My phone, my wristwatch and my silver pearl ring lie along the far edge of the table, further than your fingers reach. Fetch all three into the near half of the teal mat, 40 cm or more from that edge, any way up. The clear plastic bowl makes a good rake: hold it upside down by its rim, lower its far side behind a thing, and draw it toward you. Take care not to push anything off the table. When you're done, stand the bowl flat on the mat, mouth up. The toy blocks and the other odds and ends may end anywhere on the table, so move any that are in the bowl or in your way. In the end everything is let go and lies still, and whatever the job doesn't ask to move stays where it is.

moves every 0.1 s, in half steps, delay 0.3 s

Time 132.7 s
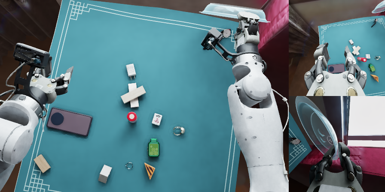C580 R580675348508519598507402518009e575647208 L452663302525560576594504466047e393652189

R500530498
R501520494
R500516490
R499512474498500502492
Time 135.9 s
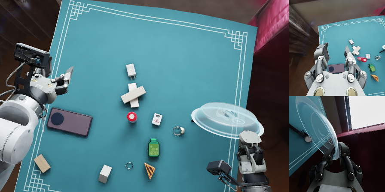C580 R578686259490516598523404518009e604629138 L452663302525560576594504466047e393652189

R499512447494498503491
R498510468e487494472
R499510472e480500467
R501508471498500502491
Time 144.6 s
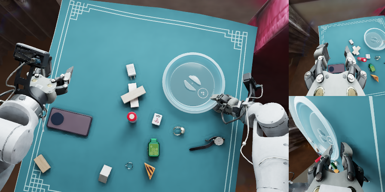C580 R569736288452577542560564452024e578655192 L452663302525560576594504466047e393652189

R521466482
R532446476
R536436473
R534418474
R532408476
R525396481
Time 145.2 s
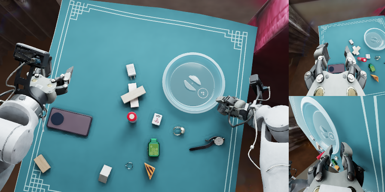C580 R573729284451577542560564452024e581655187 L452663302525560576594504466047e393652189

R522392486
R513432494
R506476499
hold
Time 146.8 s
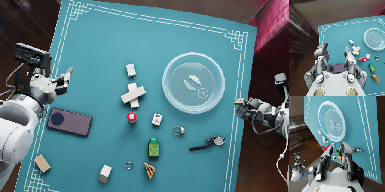C580 R579704279452577542560564452024e590652178 L452663302525560576594504466047e393652189

hold
hold
hold
hold
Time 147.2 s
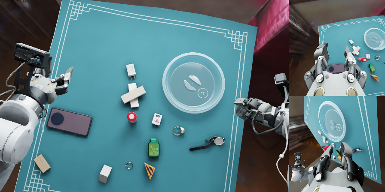C580 R579704279452577542560564452024e590652178 L452663302525560576594504466047e393652189

done
